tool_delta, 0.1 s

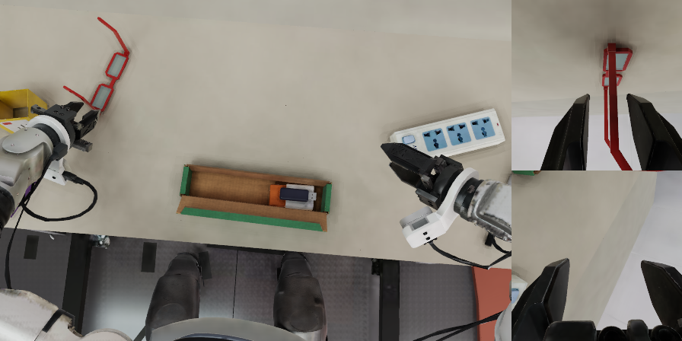R 191 700 156, -67 51 54, -45 -85 26, 52. L -272 797 254, 27 72 63, -92 0 39, 27. Camera 852, 0 98 19, 100 0 0

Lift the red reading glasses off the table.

R500500500500500500499 L498505507498499499501
